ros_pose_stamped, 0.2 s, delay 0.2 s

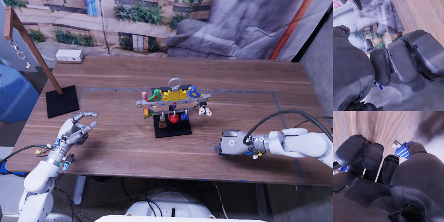R 435 -203 66, 45 -2 -89, -27 -96 -11, 22, tips -47 -149 238, -46 -180 238, -19 -135 143, 4 -133 146, 21 -137 140. L 457 306 199, 27 -96 3, 92 25 -31, 35, tips -82 144 217, -82 188 217, -35 141 113, -14 141 110, 7 145 107. Camera 30 10 881, 58 4 -81, 6 -100 0
right_pose: {position: {x: 0.4349, y: -0.2032, z: 0.0660}, orientation: {x: -0.961, y: 0.147, z: -0.232, w: 0.024}}
right_gripper: {position: 0.0219}
right_thumb: {thumb_x: -0.0475, thumb_y: -0.1492, thumb_z: 0.2378}
right_index: {index_x: -0.0457, index_y: -0.1797, index_z: 0.2385}
right_middle: {middle_x: -0.0188, middle_y: -0.1352, middle_z: 0.1433}
right_ring: {ring_x: 0.0043, ring_y: -0.1326, ring_z: 0.1461}
right_little: {little_x: 0.0212, little_y: -0.1368, little_z: 0.1397}
left_pose: {position: {x: 0.4569, y: 0.3057, z: 0.1986}, orientation: {x: 0.327, y: 0.616, z: -0.517, w: 0.496}}
left_gripper: {position: 0.0348}
left_thumb: {thumb_x: -0.0820, thumb_y: 0.1439, thumb_z: 0.2167}
left_index: {index_x: -0.0816, index_y: 0.1880, index_z: 0.2172}
left_middle: {middle_x: -0.0350, middle_y: 0.1415, middle_z: 0.1134}
left_ring: {ring_x: -0.0136, ring_y: 0.1413, ring_z: 0.1096}
left_little: {little_x: 0.0071, little_y: 0.1451, little_z: 0.1073}

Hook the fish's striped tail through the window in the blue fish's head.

right_pose: {position: {x: 0.4611, y: -0.1789, z: 0.0743}, orientation: {x: -0.936, y: 0.114, z: -0.329, w: 0.043}}
right_gripper: {position: 0.0000}
right_index: {index_x: -0.0458, index_y: -0.1799, index_z: 0.2385}
right_middle: {middle_x: -0.0188, middle_y: -0.1351, middle_z: 0.1434}
right_ring: {ring_x: 0.0043, ring_y: -0.1326, ring_z: 0.1462}
left_pose: {position: {x: 0.4471, y: 0.3288, z: 0.1837}, orientation: {x: 0.303, y: 0.632, z: -0.525, w: 0.483}}
left_gripper: {position: 0.0375}
left_thumb: {thumb_x: -0.0819, thumb_y: 0.1441, thumb_z: 0.2167}
left_index: {index_x: -0.0816, index_y: 0.1878, index_z: 0.2172}
left_ring: {ring_x: -0.0136, ring_y: 0.1413, ring_z: 0.1095}
left_little: {little_x: 0.0071, little_y: 0.1452, little_z: 0.1071}
